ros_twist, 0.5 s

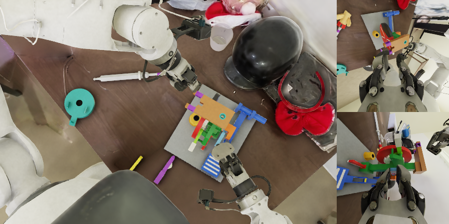R 366 -36 161, 25 96 -12, 14 8 99, 15. L 411 119 318, 11 -54 -83, 8 -83 55, 19. Camera 203 -3 1264, 13 12 -98, 69 -72 0

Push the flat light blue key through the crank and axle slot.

right_twist: {linear: {x: 0.014, y: 0.003, z: -0.004}, angular: {x: 0.00, y: 0.00, z: 0.00}}
right_gripper: {position: 0.000}
left_twist: {linear: {x: 0.000, y: 0.000, z: 0.000}, angular: {x: 0.00, y: 0.00, z: 0.00}}
left_gripper: {position: 0.019}
